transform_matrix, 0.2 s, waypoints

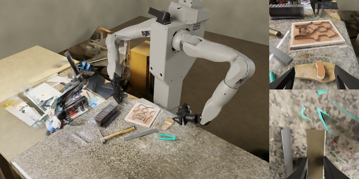R 393 -143 13, -7 17 -98, 98 18 -4, 24. L 216 341 118, 35 -88 -33, -93 -37 1, 62. Camera 1234 1320 1295, -46 -68 -56, -83 56 0
right matrix: -0.169 0.983 -0.067 0.393 0.969 0.178 0.174 -0.143 0.183 -0.036 -0.983 0.013; gripper: 0.024
left matrix: 0.126 -0.929 0.349 0.216 -0.301 -0.371 -0.878 0.341 0.945 0.005 -0.326 0.118; gripper: 0.062

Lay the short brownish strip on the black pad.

right matrix: -0.173 0.984 -0.048 0.397 0.968 0.179 0.174 -0.143 0.180 -0.017 -0.983 0.028; gripper: 0.000
left matrix: 0.126 -0.929 0.349 0.216 -0.302 -0.371 -0.878 0.341 0.945 0.005 -0.327 0.118; gripper: 0.063
